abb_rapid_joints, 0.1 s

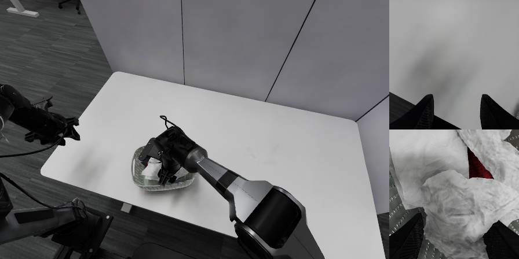R joints 60 126 -102 -1 66 -24, 226 100 90, 3 10 -99, 99 -10 2, 52. L joints 42 75 -52 -12 66 14, 202 432 170, 15 -7 -99, 58 -80 14, 41. Camera 25 -39 703, 52 16 -84, 29 -96 0
T_ROB_R: MoveAbsJ [60.5,126.3,-102.3,-0.6,65.6,-24.0], vmax, fine, tool0;
T_ROB_R: g_MoveTo 51.6;
T_ROB_L: MoveAbsJ [42.2,75.4,-51.5,-12.0,65.7,14.0], vmax, fine, tool0;
T_ROB_L: g_MoveTo 40.8;

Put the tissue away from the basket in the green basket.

T_ROB_R: MoveAbsJ [59.9,126.7,-103.1,-0.5,66.6,-24.2], vmax, fine, tool0;
T_ROB_R: g_MoveTo 43.2;
T_ROB_L: g_MoveTo 40.0;
